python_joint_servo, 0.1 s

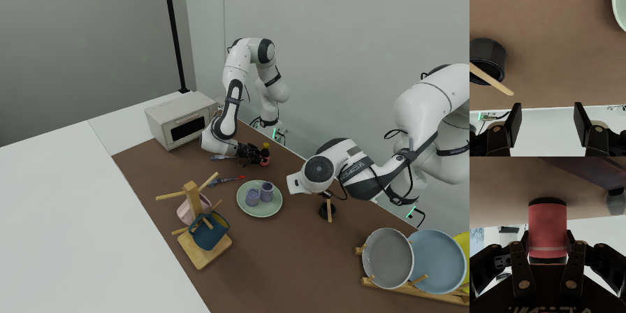R joints -5 24 18 -121 39 92 31, 330 -147 49, -74 54 -40, -59 -80 1, 50. L joints -14 8 -12 -114 -20 95 -22, 390 161 123, -55 -19 -81, 16 -98 12, 57. Camera 993 370 787, -49 -56 -66, -75 66 0
right.servo_j([-0.090, 0.415, 0.307, -2.116, 0.679, 1.604, 0.536])
right.gripper.move(0.050)
left.servo_j([-0.243, 0.132, -0.212, -1.995, -0.355, 1.652, -0.393])
left.gripper.move(0.057)

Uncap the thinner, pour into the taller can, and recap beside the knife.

right.gripper.move(0.010)
left.servo_j([-0.352, 0.115, -0.315, -1.928, -0.262, 1.724, -0.291])
left.gripper.move(0.058)
